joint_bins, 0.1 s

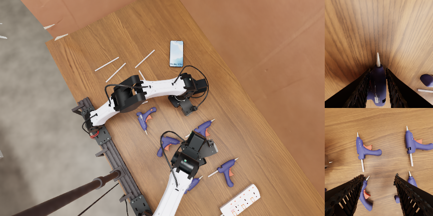R joints 30 96 73 -51 15 37, 348 -105 130, 40 -8 -91, -16 -99 1, 62. L joints -15 134 106 -67 0 70, 417 146 17, -9 2 -100, -99 -10 8, 30. Camera 218 -18 999, 11 17 -98, 85 -52 1

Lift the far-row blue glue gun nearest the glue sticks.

128 128 128 128 128 128 177 127 130 132 126 128 112 0
